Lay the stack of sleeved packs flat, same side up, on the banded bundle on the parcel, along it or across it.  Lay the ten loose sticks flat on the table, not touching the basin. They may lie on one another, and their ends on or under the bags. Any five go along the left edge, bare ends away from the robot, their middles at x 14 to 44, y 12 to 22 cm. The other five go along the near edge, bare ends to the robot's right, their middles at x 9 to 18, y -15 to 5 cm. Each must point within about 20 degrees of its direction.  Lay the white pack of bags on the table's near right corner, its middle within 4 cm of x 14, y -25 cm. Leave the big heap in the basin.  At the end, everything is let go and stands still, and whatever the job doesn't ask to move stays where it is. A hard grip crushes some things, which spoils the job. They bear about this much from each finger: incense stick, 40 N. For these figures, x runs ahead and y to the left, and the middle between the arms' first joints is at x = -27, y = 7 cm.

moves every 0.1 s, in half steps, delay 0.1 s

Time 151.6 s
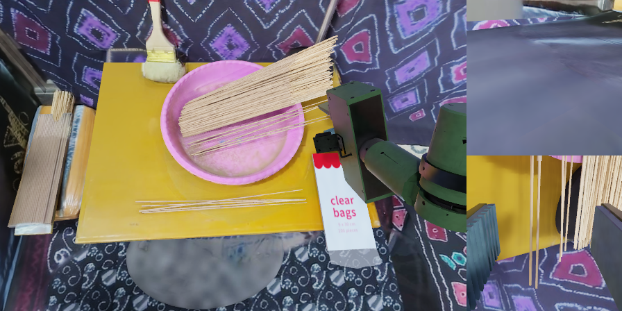C567 R544614320494569572466431563044e629545266 L377549293492562578505578438086e430445200

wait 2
R499508510
R499516517
R499518520
R498516516
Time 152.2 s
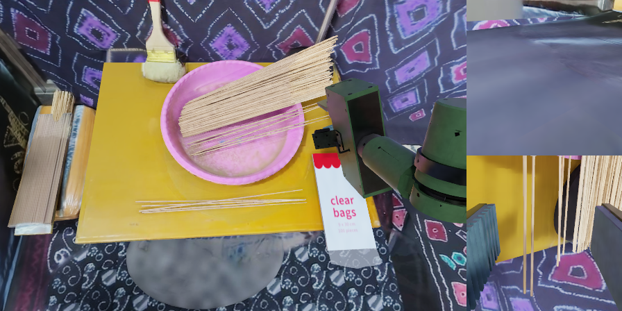C567 R544616323494569572466430563044e629545266 L377549293492562578505578438086e430445200

R496514517500498500500
R497516521
R498518523
R499510513500498500500
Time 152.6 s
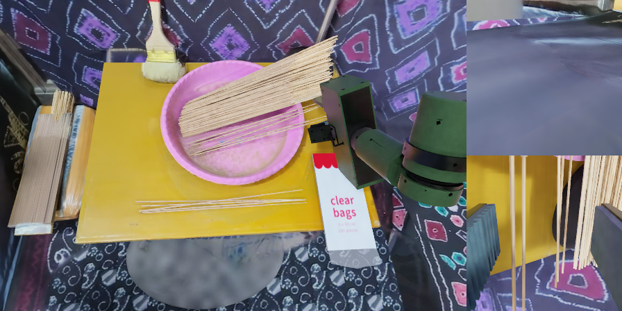C567 R543620328493569572466430563044e628547266 L377549293492562578505578438086e430445200

R497508514500498500494
R497512521500498500494
R498510516
R498504508500500500492
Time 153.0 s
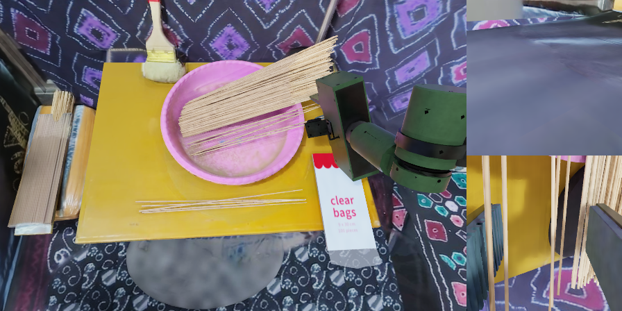C567 R543622331492569572465430562039e627548266 L377549293492562578505578438086e430445200

R497500507500500500492
R497500507500500500492
R498500504500500500494
R500502500500500500490
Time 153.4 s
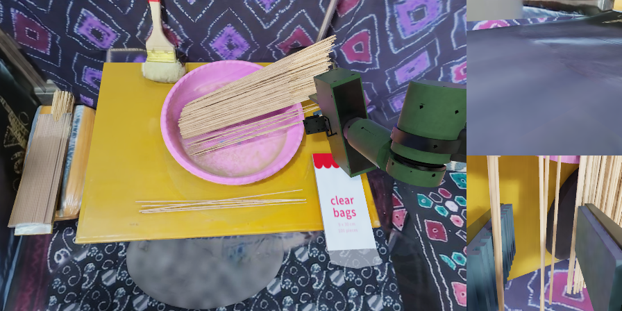C567 R542621332492568573465430562028e627548267 L377549293492562578505578438086e430445200

R502504499500500500491
R500500500500500500491
R498498501500500500493
R499498503500500500492
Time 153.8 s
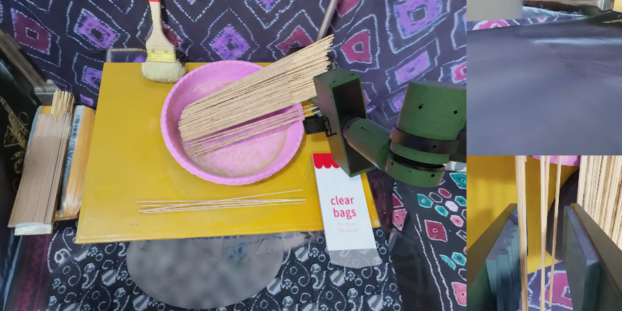C567 R542622332492568573464430562015e627548267 L377549293492562578505578438086e430445200

R499498503500500500493
R499498503
R498496504
R498498501500500500495
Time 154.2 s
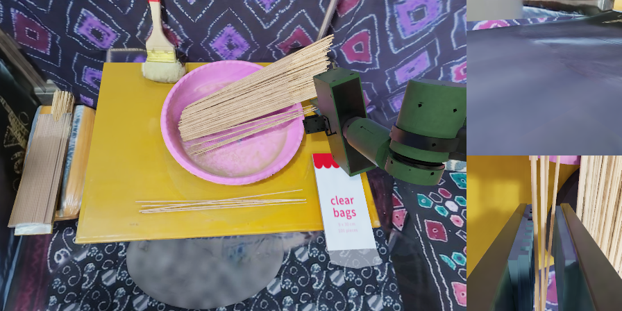C567 R542622333492569572464430562008e626548267 L377549293492562578505578438086e430445200

R500500500500500500495
hold
hold
hold
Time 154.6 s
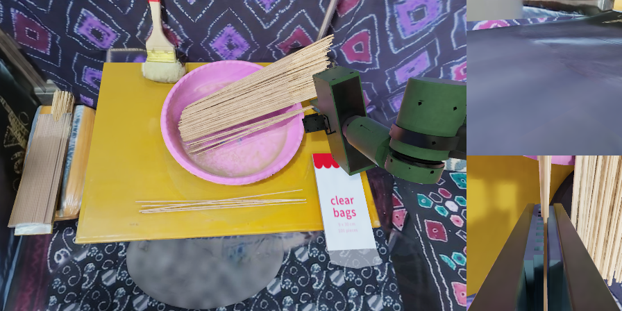C567 R542621333492568573464430562002e626548267 L377549293492562578505578438086e430445200

R500494500
R500488500
R500474500
R500462500
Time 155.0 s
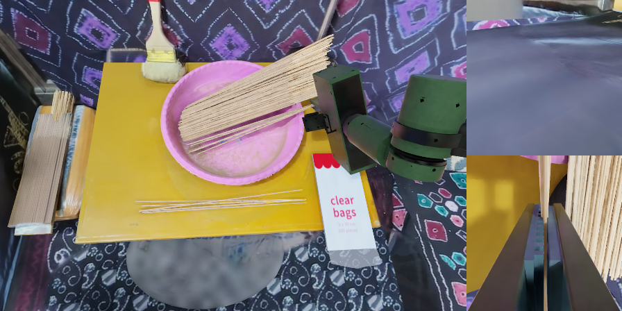C567 R542619333492569572464431562002e626546267 L377549293492562578505578438086e430445200

R498448501
R498438501
R499432503
R501434502
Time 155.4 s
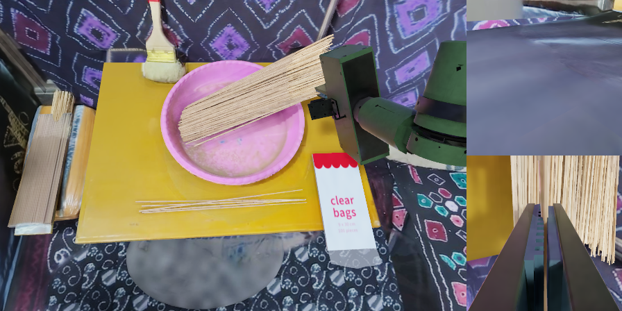C567 R541607333492569572464431562001e627540268 L377549293492562578505578438086e430445200

R501462502
R500490500
hold
hold
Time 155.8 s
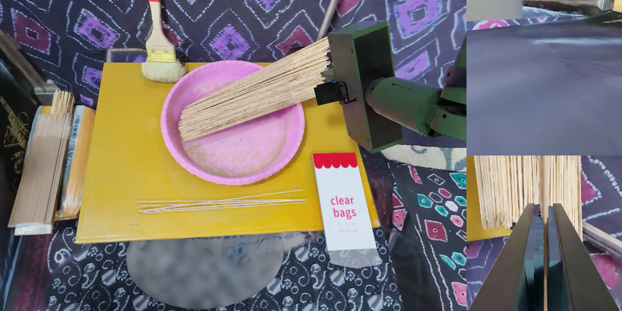C567 R541601333492568573464430562001e627536268 L377549293492562578505578438086e430445200

hold
R490502499497496499500e495498503
R465506497492486495500e481496512
R433510496487474491500e465494523
R404508491485464491500e450492532
R385502484486458493500e442490535
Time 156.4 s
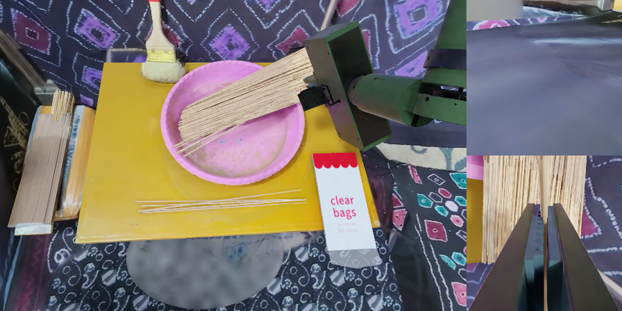C567 R529604331484575564449439560001e621535272 L377549293492562578505578438086e430445200

R374496478487454494500e436486534
R378490476488454496500e435486532
R389484476492460498500e441486526
R413484480496470500500e453488519
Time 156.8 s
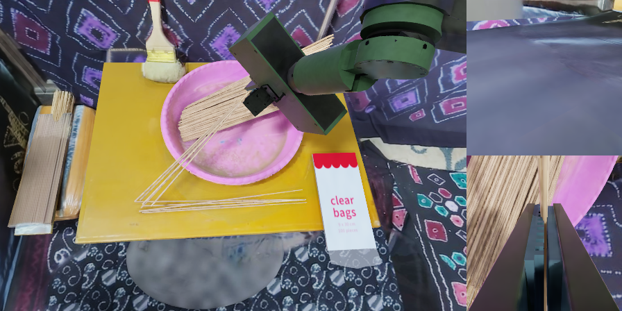C567 R503602327468581549429445544001e610532278 L377549293492562578505578438086e430445200

R446490487497482502500e472494511
R480496494498494501500e489498505
hold
hold
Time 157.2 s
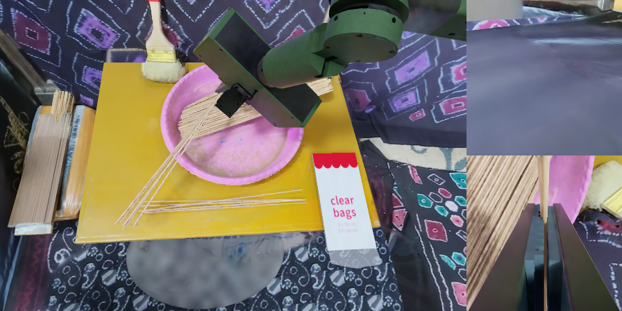C567 R496601325463581545426445539001e605531280 L377549293492562578505578438086e430445200

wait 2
R496500505e497502502
R489500512502498499500e486506504
R476500522502494496500e475510509
R466502532501490494500e460514512
